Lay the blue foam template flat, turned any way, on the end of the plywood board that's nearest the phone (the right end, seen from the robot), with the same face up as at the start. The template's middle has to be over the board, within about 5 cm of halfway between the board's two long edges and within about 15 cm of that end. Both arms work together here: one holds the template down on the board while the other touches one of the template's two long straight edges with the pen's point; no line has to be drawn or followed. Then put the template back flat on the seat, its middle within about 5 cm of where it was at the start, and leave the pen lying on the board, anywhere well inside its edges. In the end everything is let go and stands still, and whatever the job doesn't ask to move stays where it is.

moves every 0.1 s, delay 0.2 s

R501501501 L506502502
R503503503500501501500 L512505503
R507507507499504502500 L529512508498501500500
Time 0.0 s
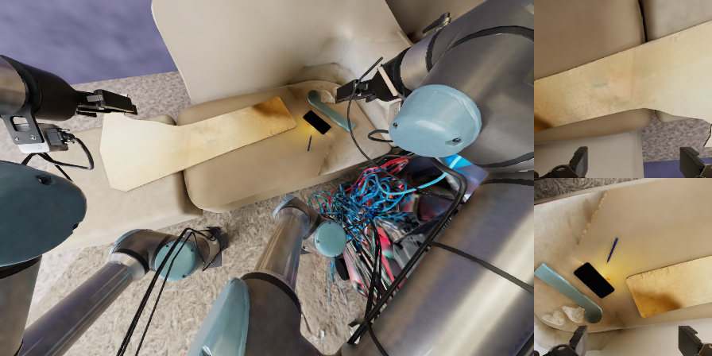C572 R566582339494587549401499488088 L414580320496586551400501490088

R511511511498506503500 L545519512497502500500
R518516516497511505500 L567528518495503501500
R523521520496515507500 L584535523494504501500
R529527526495521510500 L597540527492505501500
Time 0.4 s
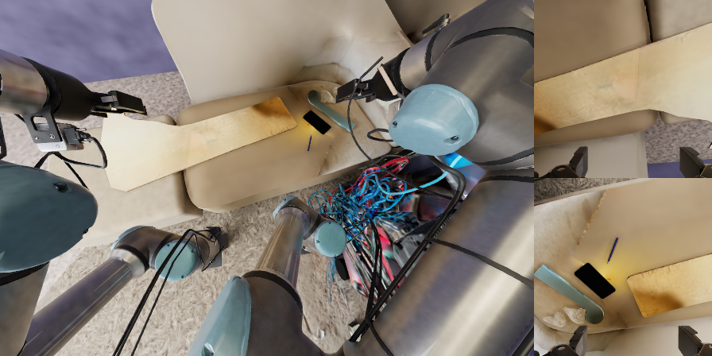C572 R568583340494587548400498490088 L420582321497587550400502491088

R533531530493527512500 L605543529491506501500
R536534533492531514500 L609545529490507501500
R537535534491535515500 L612546529490507502500
R537535534491536516500 L613546530489508502500
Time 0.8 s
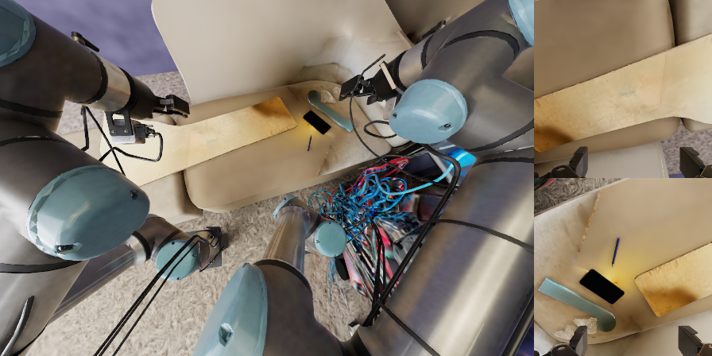C572 R573588345494588546400492504088 L438590327498589545400501494088

R536534534491538517500 L614546530489508502500
R536534534491538517500 L614546530488508501500
R536534534491538517500 L614546530487508501500
R535532533491535516500 L614546530487509501500
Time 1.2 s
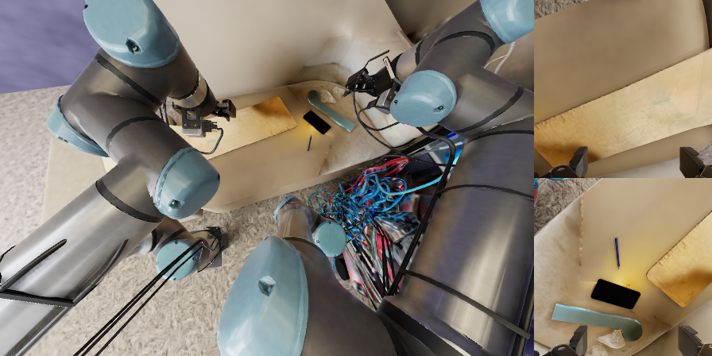C572 R582596353495591541408481533088 L465601334499593537400499500088

R535531532492533515500 L614547530487509501500
R532529529493529513500 L613547530487509501500
R530527527494525511500 L613548530487509501500
R526523524495520509500 L612550530487508501500
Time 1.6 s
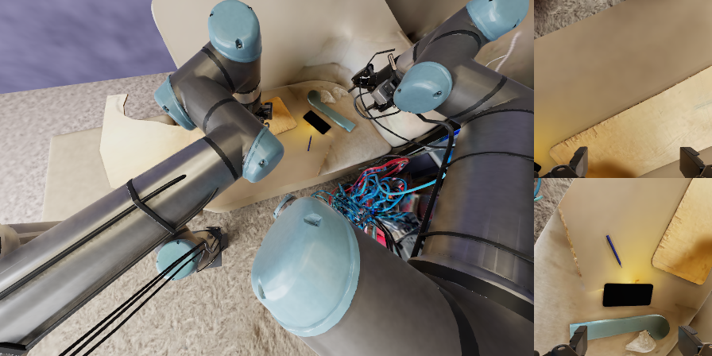C572 R591605362494593535428472563088 L496613342501597526400498509088

R523521521496517507500 L612552530488508501500
R520517517497513506500 L610555530488508501500
R517514515497510504500 L608559529489508502500
R513511511498507503500 L605564528489507502500
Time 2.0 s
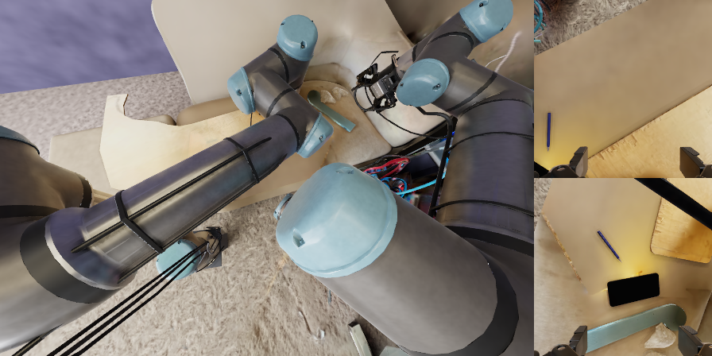C572 R598611367492594532443469576088 L523625349501599515401499516088

R509508508499505502500 L603568527490507501500
R506505505499503501500 L596573526491506501500
R504503503 L590576524492506501500
R503501502 L576573520494504501500
